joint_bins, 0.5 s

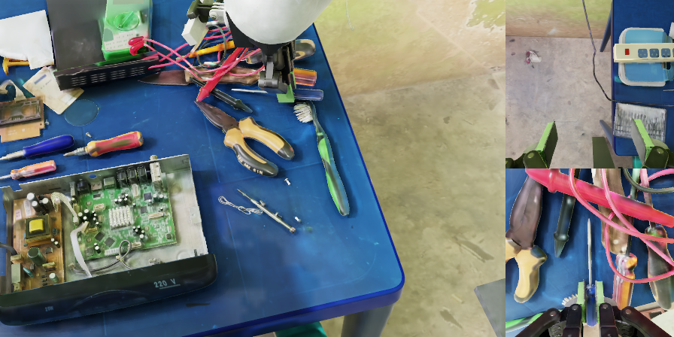R joints 26 22 4 -132 -10 144 -23, 425 -245 26, -9 -14 -99, 88 -48 -2, 14. L joints 5 -62 7 -160 1 125 9, 350 530 400, 47 -2 -88, 0 -100 3, 87. Camera -109 -53 709, 52 -14 -85, -27 -96 -1

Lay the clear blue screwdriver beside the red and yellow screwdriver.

111 104 138 102 155 155 97 1 128 128 128 128 128 128 128 255
